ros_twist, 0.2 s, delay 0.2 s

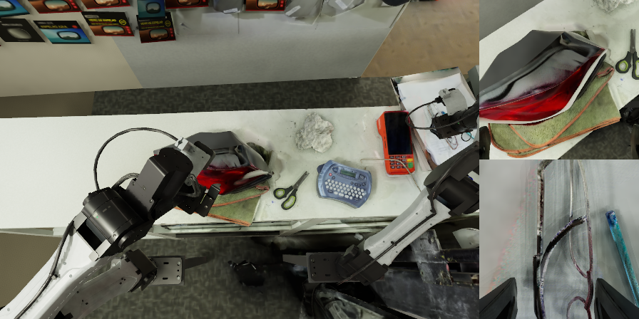R 410 -627 50, 29 -10 -95, 25 -95 17, 55. L 207 102 282, 49 -34 -80, -57 -82 -1, 98. Camera 45 4 890, 31 1 -95, -2 -100 -1

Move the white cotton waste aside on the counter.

right_twist: {linear: {x: 0.030, y: 0.264, z: 0.069}, angular: {x: 0.19, y: 0.12, z: -0.66}}
right_gripper: {position: 0.069}
left_twist: {linear: {x: 0.000, y: 0.000, z: 0.000}, angular: {x: 0.00, y: 0.00, z: 0.00}}
left_gripper: {position: 0.098}
